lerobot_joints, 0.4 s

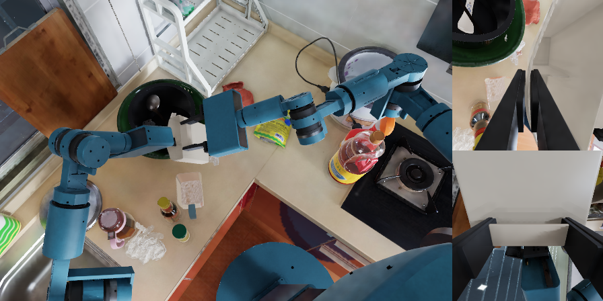R joints 164 -77 4 98 41 -45 31, 549 23 332, 46 70 -54, -88 45 -16, 60. L joints -141 -92 131 -78 -58 87 -25, 577 67 292, 0 -61 -79, -46 -70 54, 4. Camera 207 139 1074, 32 -22 -92, -56 -83 0
{"right_j1.pos": 164.3, "right_j2.pos": -77.5, "right_j3.pos": 4.4, "right_j4.pos": 98.2, "right_j5.pos": 40.6, "right_j6.pos": -44.5, "right_j7.pos": 31.4, "right_grip.pos": 83, "left_j1.pos": -140.8, "left_j2.pos": -92.1, "left_j3.pos": 131.1, "left_j4.pos": -77.9, "left_j5.pos": -58.2, "left_j6.pos": 87.3, "left_j7.pos": -24.9, "left_grip.pos": 6}

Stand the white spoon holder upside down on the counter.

{"right_j1.pos": 164.3, "right_j2.pos": -77.5, "right_j3.pos": 4.4, "right_j4.pos": 98.1, "right_j5.pos": 41.2, "right_j6.pos": -44.3, "right_j7.pos": 31.2, "right_grip.pos": 73, "left_j1.pos": -140.8, "left_j2.pos": -92.1, "left_j3.pos": 131.1, "left_j4.pos": -77.9, "left_j5.pos": -58.2, "left_j6.pos": 87.6, "left_j7.pos": -25.3, "left_grip.pos": 0}
